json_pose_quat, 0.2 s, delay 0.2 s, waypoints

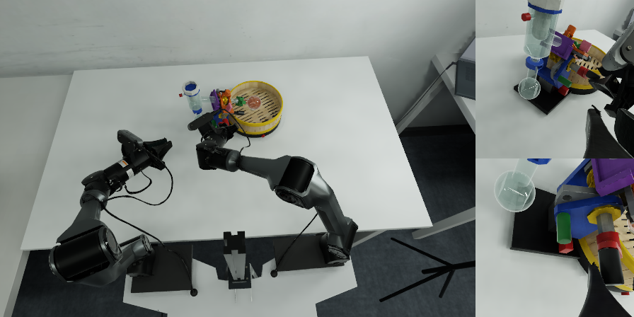R 384 28 131, 77 -18 -61, 20 -85 50, 29. L 296 200 205, 68 -68 -27, -64 -74 22, 15. Camera -144 -4 924, 46 -1 -89, -6 -100 -1
{"right": {"position": [0.384, 0.028, 0.131], "rotation": [0.194, 0.875, 0.200, 0.396], "gripper": 0.029}, "left": {"position": [0.296, 0.200, 0.205], "rotation": [0.293, 0.769, -0.215, 0.526], "gripper": 0.015}}

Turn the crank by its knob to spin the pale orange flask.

{"right": {"position": [0.383, 0.030, 0.128], "rotation": [0.192, 0.875, 0.199, 0.397], "gripper": 0.030}, "left": {"position": [0.295, 0.200, 0.205], "rotation": [0.293, 0.768, -0.218, 0.525], "gripper": 0.016}}
